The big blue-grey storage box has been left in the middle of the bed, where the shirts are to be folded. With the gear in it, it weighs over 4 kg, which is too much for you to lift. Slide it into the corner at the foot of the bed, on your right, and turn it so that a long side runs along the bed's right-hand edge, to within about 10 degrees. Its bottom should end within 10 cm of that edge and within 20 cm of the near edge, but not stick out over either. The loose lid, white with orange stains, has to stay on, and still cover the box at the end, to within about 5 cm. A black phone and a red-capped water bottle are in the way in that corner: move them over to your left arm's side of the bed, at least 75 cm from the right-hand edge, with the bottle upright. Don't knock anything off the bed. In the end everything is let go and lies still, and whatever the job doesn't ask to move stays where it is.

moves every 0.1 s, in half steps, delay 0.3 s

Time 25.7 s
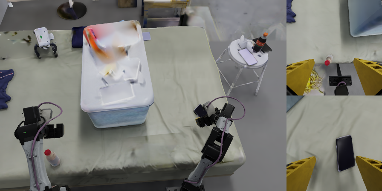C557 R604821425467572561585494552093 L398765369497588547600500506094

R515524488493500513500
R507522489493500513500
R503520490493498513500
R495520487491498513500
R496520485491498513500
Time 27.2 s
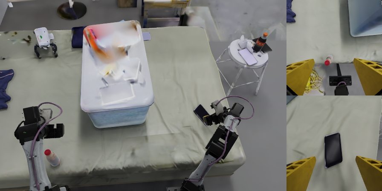C557 R616821429469571563587495548093 L398765369497588547600500506094

R493510491
R496504496
R498504498
hold
hold
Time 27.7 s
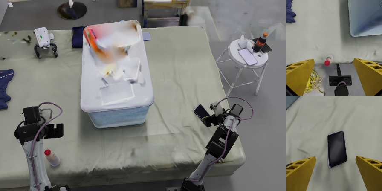C557 R614823427465571560587501549093 L398765369497588547600500506094

hold
R496518516
R491536529500498498500
R485550547502496498500
R484550557504496496500
R488526555507498495500
R494514552509500493500
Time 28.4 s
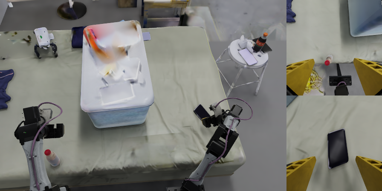C557 R614826427464572559587503550093 L398765369497588547600500506094

R503508547509500493500
R505512543509502493500
R502510534507500495500
R501508526505502494500
R502506522505502494500
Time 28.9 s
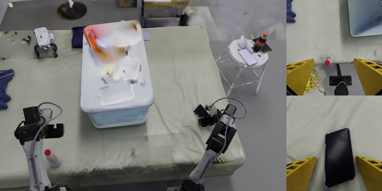C557 R611837433461572558585505552093 L398765369497588547600500506094

R502508520505502494500
R500514518503502494500
R498516516
R499520512
R497524508
